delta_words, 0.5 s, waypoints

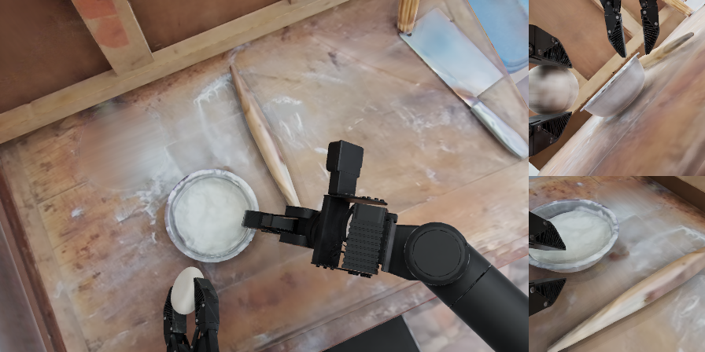R -5 1034 162, -57 79 21, 79 60 -10, 34. L -112 1003 58, -8 19 98, -69 70 -19, 53. Camera 1090, 0 97 22, 100 0 0

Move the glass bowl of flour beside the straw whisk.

R left 9 down 8 away 2 tipaway 0 close 2 L right 1 up 1 tipaway 0 close 21
